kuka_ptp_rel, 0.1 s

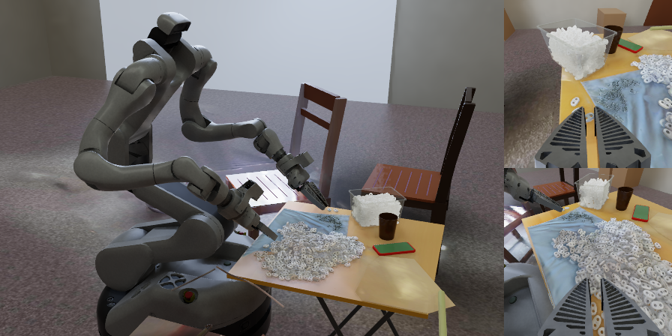R joints -76 -42 5 -130 9 -43 47, 406 -146 66, 41 58 -71, 82 -58 0, 20. L joints 75 14 -3 -129 -13 55 -4, 491 227 29, 74 -13 -66, -16 -99 2, 16. Base. Camera 884 -1599 854, -33 88 -34, 94 35 0

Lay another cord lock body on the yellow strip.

R: GRIP(20.3)
L: PTP_REL {A1 0.88, A2 0.24, A3 -1.65, A4 -0.32, A5 1.37, A6 -0.16, A7 -2.94}
L: GRIP(13.6)
